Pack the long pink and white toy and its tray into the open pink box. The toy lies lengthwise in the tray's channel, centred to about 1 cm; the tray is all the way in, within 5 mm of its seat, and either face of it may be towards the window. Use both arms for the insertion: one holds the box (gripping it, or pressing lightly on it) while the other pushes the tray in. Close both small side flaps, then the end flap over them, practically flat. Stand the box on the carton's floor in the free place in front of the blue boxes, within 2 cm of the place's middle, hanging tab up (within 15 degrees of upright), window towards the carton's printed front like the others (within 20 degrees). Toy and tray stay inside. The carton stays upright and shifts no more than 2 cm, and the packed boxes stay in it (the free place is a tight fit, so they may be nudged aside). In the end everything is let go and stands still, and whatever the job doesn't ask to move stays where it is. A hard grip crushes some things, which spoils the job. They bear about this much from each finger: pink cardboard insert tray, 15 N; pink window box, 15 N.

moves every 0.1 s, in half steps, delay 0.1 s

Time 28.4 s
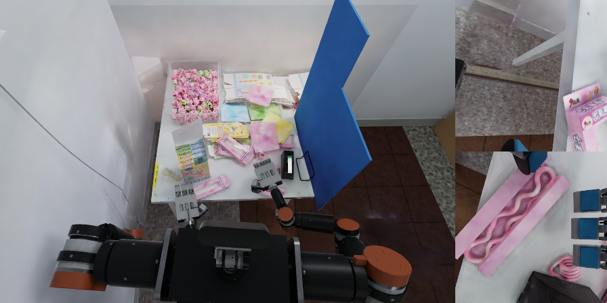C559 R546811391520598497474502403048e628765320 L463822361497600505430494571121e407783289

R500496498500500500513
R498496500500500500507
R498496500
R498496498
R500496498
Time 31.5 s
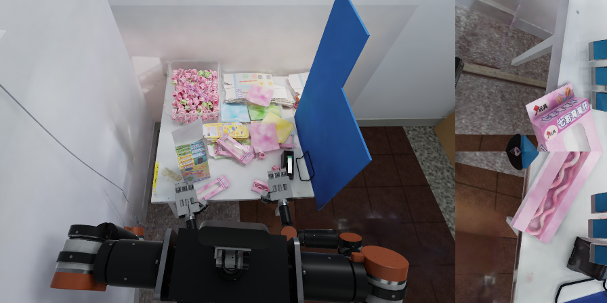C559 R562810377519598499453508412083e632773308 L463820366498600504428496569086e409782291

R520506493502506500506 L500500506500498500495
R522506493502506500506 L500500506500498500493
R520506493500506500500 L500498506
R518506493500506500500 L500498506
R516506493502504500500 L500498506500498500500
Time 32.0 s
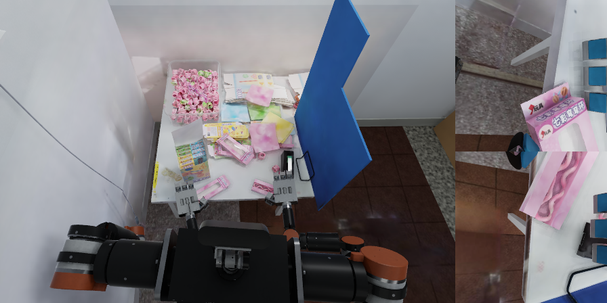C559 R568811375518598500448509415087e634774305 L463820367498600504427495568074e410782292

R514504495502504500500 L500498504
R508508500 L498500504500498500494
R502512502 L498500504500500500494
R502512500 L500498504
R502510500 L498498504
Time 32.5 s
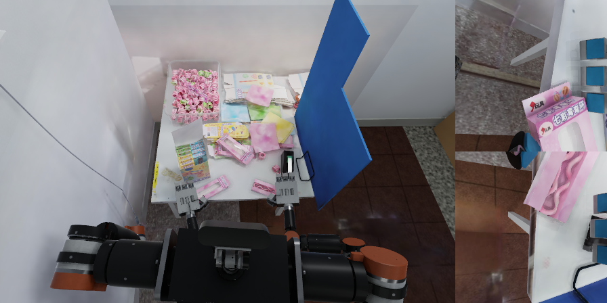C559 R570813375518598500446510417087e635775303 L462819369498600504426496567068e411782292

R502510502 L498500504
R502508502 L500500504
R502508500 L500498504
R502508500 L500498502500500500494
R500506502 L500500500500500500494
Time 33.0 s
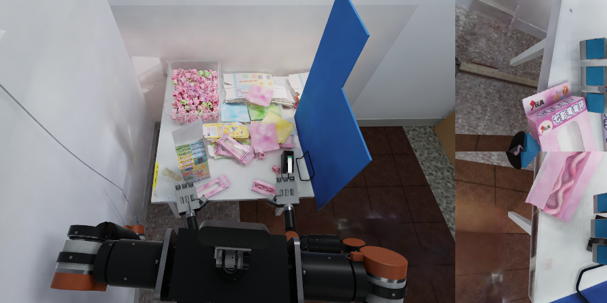C559 R571815375518598500446510417087e635775303 L462819369498600504426496568068e410782293

R500506502 L500500500500500500490
R500506500 L500500500500500500492
R500504500
R500504500
R500504500
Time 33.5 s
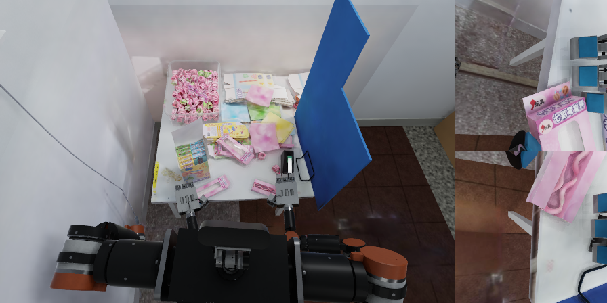C559 R571817375518598500446510417087e635775303 L462819369498600504426496568055e410782293

R500506500 L500500498
R500506502
R500504502
R500504500
R500506500
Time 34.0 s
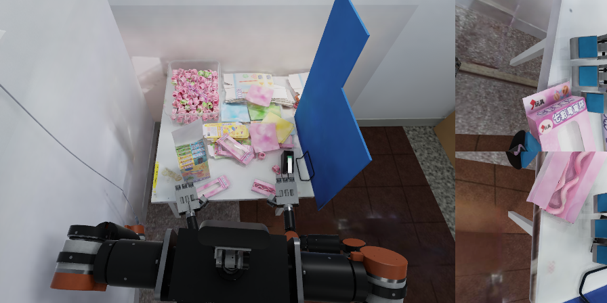C559 R571818376518598500446510417087e635775303 L462819369498600504426496568055e410782293

R500506500
hold
hold
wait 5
R500500502500500500494
R500500504500500500494
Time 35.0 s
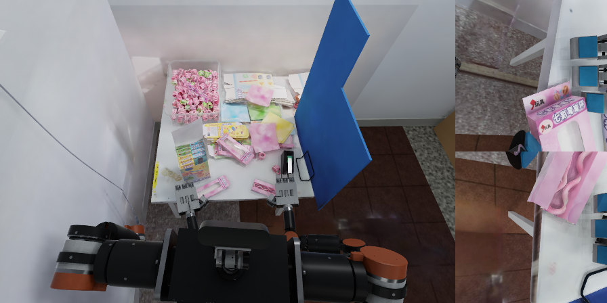C559 R571819376518598500446510417087e635775303 L462819369498600504426496568055e410782293

R502500506500500500490
R502500504
R502500504500500500488
R500500504500500500494
R502500506
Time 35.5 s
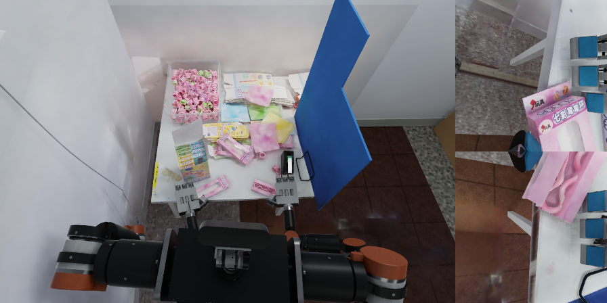C559 R571819377518598500446510416064e635775303 L462819369498600504426496568055e410782293

R502498504500500500496
R502498504500500500488
R502500504500500500488
R502500504
hold
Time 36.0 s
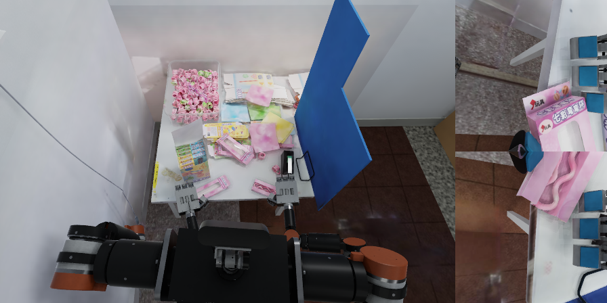C559 R571819377518598500446510416053e636775304 L462819369498600504426496568055e411782293

hold
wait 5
R500500500500500500494 L502496494
R500500500500500500494 L505494488
R490494498 L508496490500506500500
R482488495500500500505 L508496492500514500500
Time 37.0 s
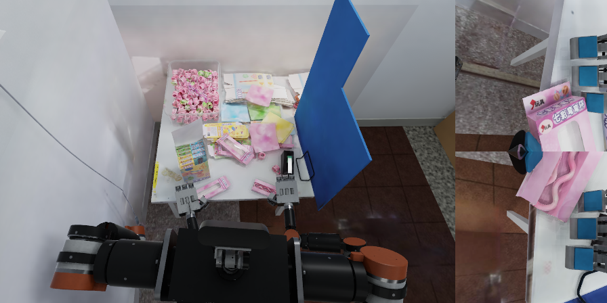C559 R571819378518598500446510416046e636775304 L463818368498600504427496568055e410782292

R476492493500494500500 L504498494500512500500
R472498493500486500500 L502500498500508500500
R472498493500484500500 L504500498500506500500
R476498495500484500500 L504500498500506500500
R480500495500486500500 L502500498500506500500
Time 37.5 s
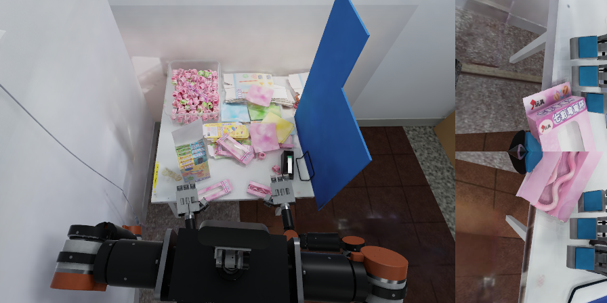C559 R565817376518598502454510412047e635774305 L464818366498600504433496574055e406783292

R478500501500484500500 L502498498502508502500
R474498505500480500500 L504498498500510502500
R476498507500478500500 L504500500500510500500
R484500505500484500500
R490500510502488498500 L502500498500504500500
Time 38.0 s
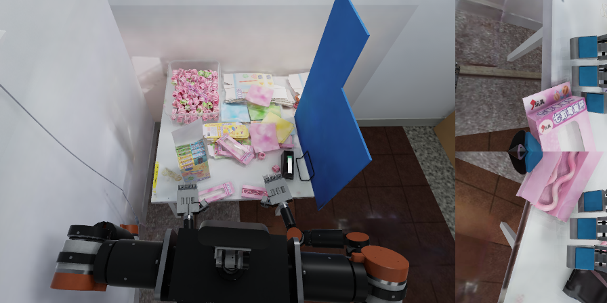C559 R558817377517598504470509405047e639771309 L465818366498600505439495579055e401783293

R487498515500484500500 L504500498500506500500
R489498517500484500500 L502500498500508500500
R493498516502486498500 L502500498500508500500
R493500514502488500500 L502500498
R495500514500490500500 L502500500500504500500
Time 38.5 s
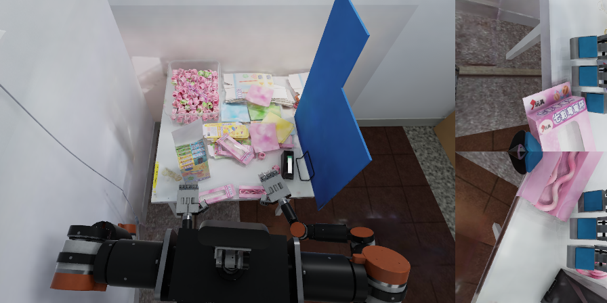C559 R555817380517598507483510402047e642767313 L466818365498600505444495583055e398783294

R495500512500490498500 L502500500500506500500
R495498512500490500500
R497500512500490500500 L500500500500504500500
R498500510502492498500
R498500508502494500500 L500500500500504500500
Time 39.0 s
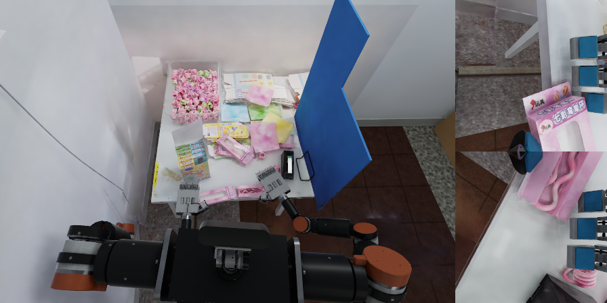C559 R553817383516598509493510401047e644763316 L466818365499600505447495585055e396783295

R496500508500494500500
R498500508500494498500 L500502500
R498498506500494500500 L502502500500502500500
hold
R500502504500498500500
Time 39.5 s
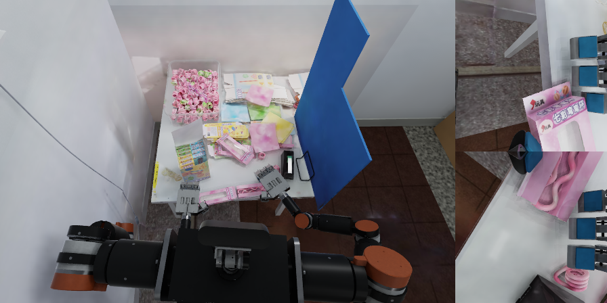C559 R553817385515598509498510401047e645761318 L467818365499600505449495586055e395783295

R498504504500496500500
R498504504 L500502500
R498502504500496500500
R498502502 L500502500
R500502504502498498500
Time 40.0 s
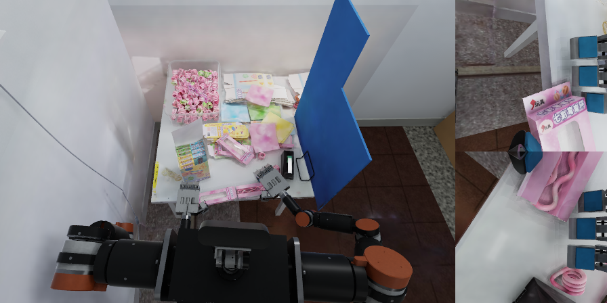C559 R552817386515598510501510400047e646760319 L467818365499600505449495586055e395783295

R498504502500496498500 L500502500
R498504502 L500504500
R498502504500498500500
R498502504500496500500
R498502504 L500502500
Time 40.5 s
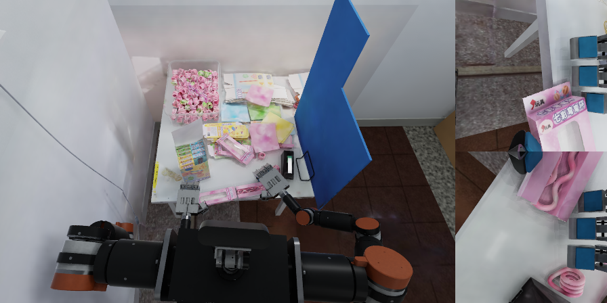C559 R552818387515598510504509401047e645759320 L467819365499600505449495586055e395783295

R498502504
hold
hold
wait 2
R490500496
R482500493 L502500500
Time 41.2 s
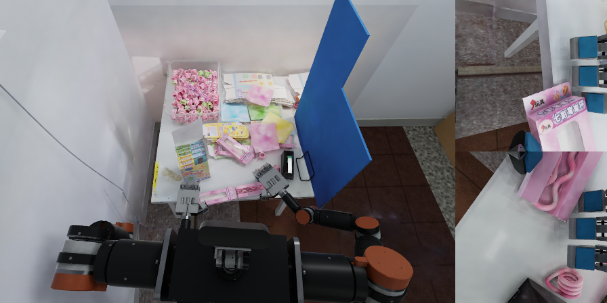C559 R551819387515598510505510401047e645759320 L467819365499600505449495586055e395783295

R478500491
R476500491
R484492495
R492484498
R494482500
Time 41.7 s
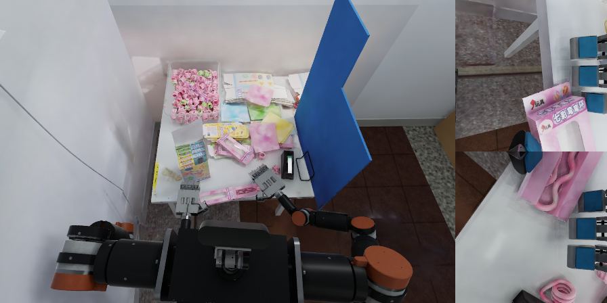C559 R546818385515598510505510401047e642760321 L467819365499600505449495586055e395783295

R494484498
R492486498
R490486498
R488490497
R490494496
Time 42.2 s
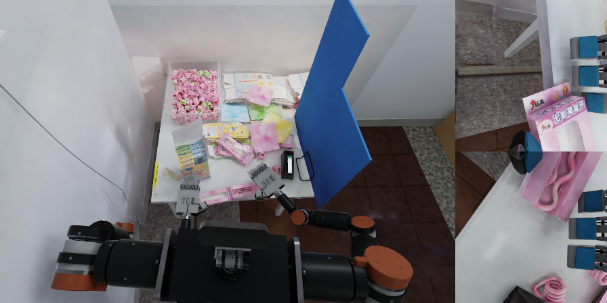C559 R544814385516598510505510401047e641760321 L467819365499600505449495586055e395783295

R502502500
R512508503
R516508505
R514508503
R508506502
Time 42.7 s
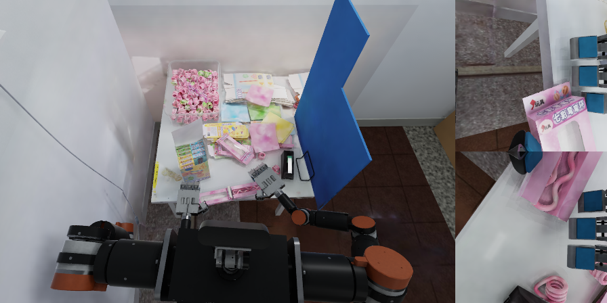C559 R546814385515598510505510401047e642760321 L467819365499600505449495586055e395783295

R502504504502496498500 L502496500498502506500
R500502506502494498500 L502490500498502510500
R502502508502496498500 L504488502498500510500
R502502506500496498500 L504490502498500508500
R502502506500496496500 L504490500498500506500
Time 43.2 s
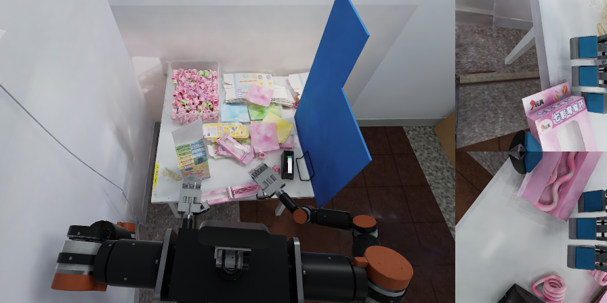C559 R546815386516598512508510401047e643759322 L467818365491600503451493587055e397783296

R502500508e502504496 L502492500498500508500
R500500506502498498500e502506494 L502492502498500506500
R500502504500496498500 L502492502498500506500
L502494500498500506500
R502500504502498498500 L502494500
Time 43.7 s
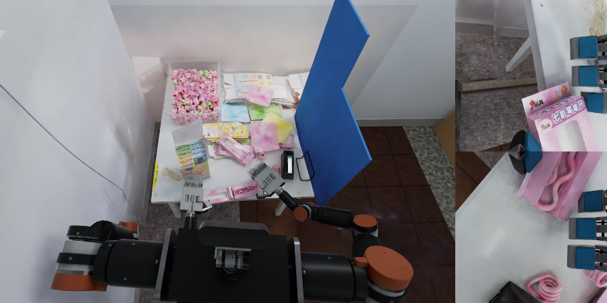C559 R547816388518598512512510401047e643758322 L468815365485599502451491587055e400783296

L502496500498500502500
R502500502 L502496500498500504500
R500502504500498500500 L502494502500500504500
R500502504 L502494502500500504500
R502500504502498498500e502506494 L500496500498500506500
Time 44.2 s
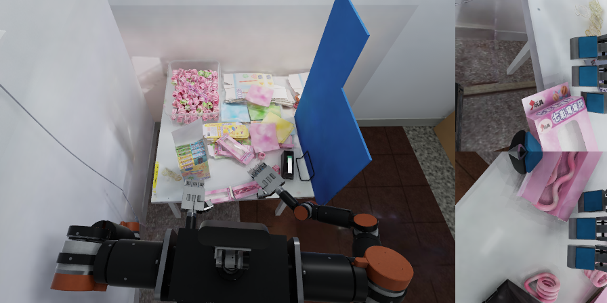C559 R547816388518597513513511401047e643757323 L468814365481598501452490587055e402783296

Re502508492 L500496500
R500502502500498498500 L502494500498498504500
R500502504 L502494500
R500500504 L502496502500500504500
R500500502500498500500 L500496502
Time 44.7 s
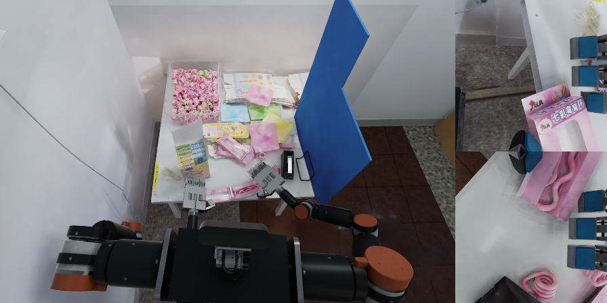C559 R547816389520597514515511402047e643758322 L468813365477597500452489587055e404782296

L500496500498500502500
hold
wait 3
R498500500
R496500500
R496500500 L500500502
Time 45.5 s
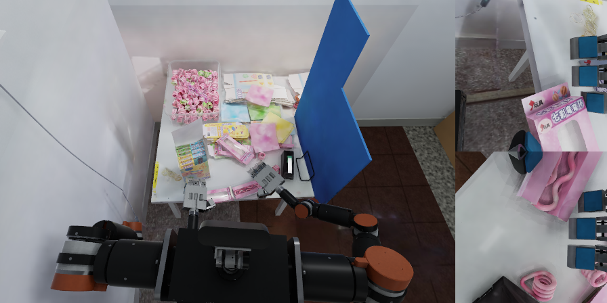C559 R547816389520597514516511402047e643757323 L468812365475597499452489587055e405782297

R496500500
R494500500
R494500500
R494500500 L500500500500502500500
R494500500e496510492
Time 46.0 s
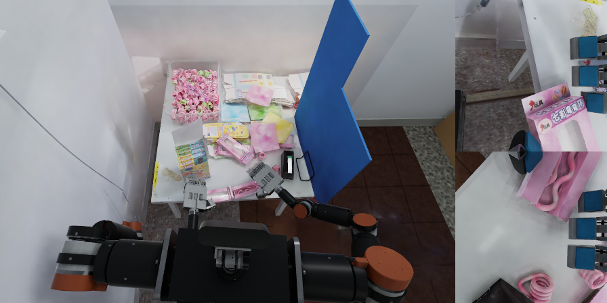C559 R546816389520597514516511402047e642758323 L468812365475597499452489587055e405782297

R496500498e496512490 L500500502
R496500498
R494500500
R496500500
R496500498
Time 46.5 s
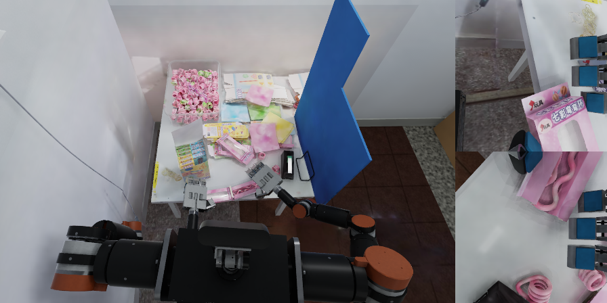C559 R544816389520597514516511402047e641759322 L468812366475597499453489587055e405782297

R496500498
R494500498
R494498498
R496498498
R496500498
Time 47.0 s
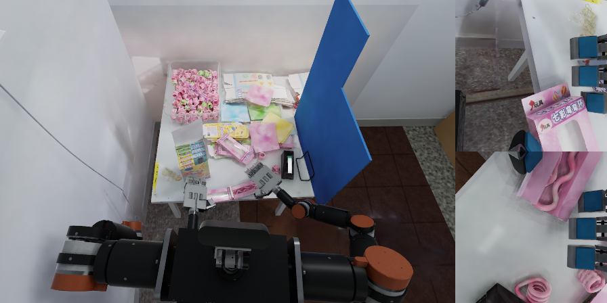C559 R544816389520597514516511402047e640759322 L468812366475597499453489587055e405782297

R494500498
R496500500
R496498500
R496498500
R496498498
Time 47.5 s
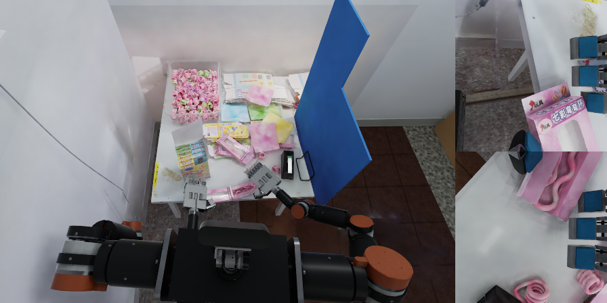C559 R543816389520597514516511402047e640760322 L468812366475597499453489587055e405782297

R498498500
R498496502500498500500
R498496504
R500496506e500504496
R500496504e500506494
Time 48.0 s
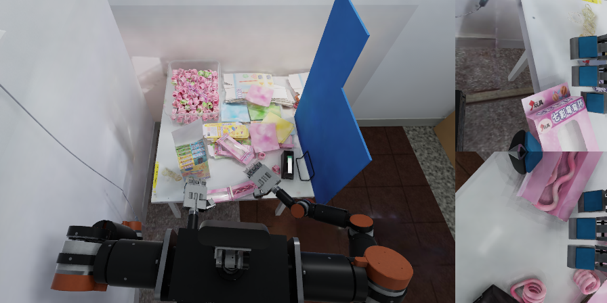C559 R542816389520597514517511402047e639759322 L468812366475597499453489587055e405782297

R498496502
R498498504500498500500
R500498504
R500496504
hold
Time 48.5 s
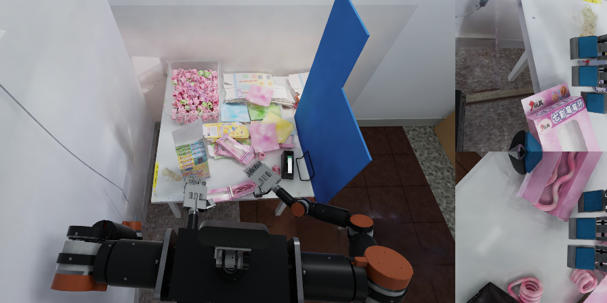C559 R542815390520597515518511402047e639759322 L468812366475597499453489587055e405782297

R498498500 L500502500
R496500500 L500504500
R494500500 L498504500500500498500
R494500500
R494500498 L500504500502500498500
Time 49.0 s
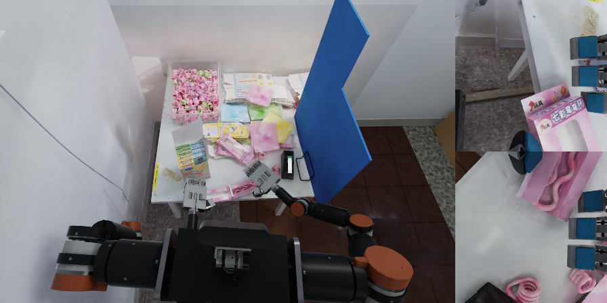C559 R541815390520597515518511402047e639759323 L468813366476597499453489587055e404782297

R496500498500498502500 L500504498
R496500500
R500502502e498508492 L500504500500500498500
R498502498498502500500e496512490 L500504500500500496500
R496502498 L498504500
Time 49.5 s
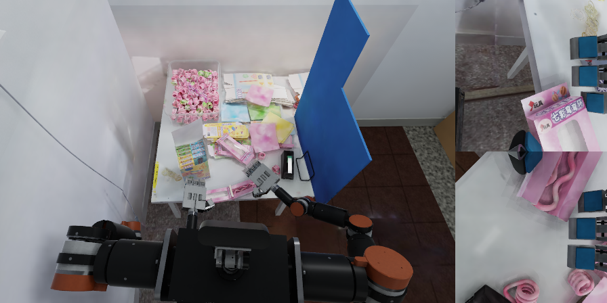C559 R541815390519597515518511402047e638760322 L468814366478598500452489587055e403782297

R496502498500500502500 L498506500502500496500
R496502498 L498506498
R498502498500500502500 L498506498
L500502500500502498500
R498502500 L500502500
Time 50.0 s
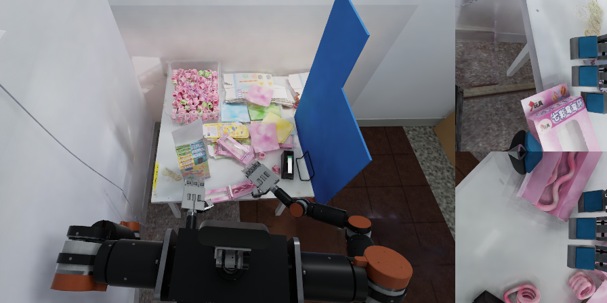C559 R540815390517598514518511402047e638761322 L468815366480598501452490587055e402783297

R496502498500502500500 L498506500500500498500
R496502498 L498506500502500496500
R496502496498500502500 L498504500
R498502498 L498506498500500498500
R498504498500502502500 L500506498500500496500
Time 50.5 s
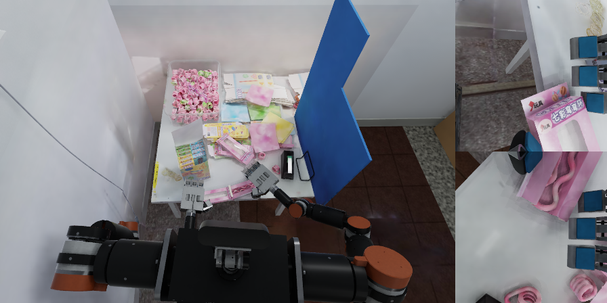C559 R539816389517598513517511402047e637761321 L468816366483599502452490587055e400783297

hold
R498502498
R498500498 L500502500
R496500496500502502500 L498504500500500498500
R496502496
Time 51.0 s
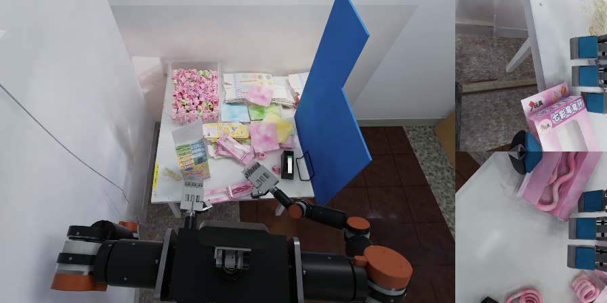C559 R539816389516598513515511402047e637762320 L467816366484599502452491587055e400783296

R498502494498502500500
R498500496498504500500 L500502500502500498500
R496500494
R496502494 L500504500
R498502496500502502500 L500504500500500498500
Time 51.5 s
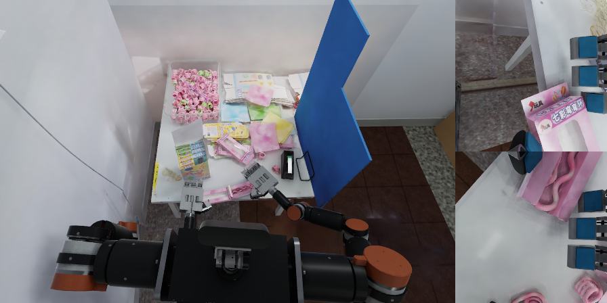C559 R538817388516598512513510401047e636764319 L467817366485599502452491587055e399783296

R498502496
R498502494500502500500
R498500496 L500502500502500496500
R496500494500504502500
R496502496 L498504500
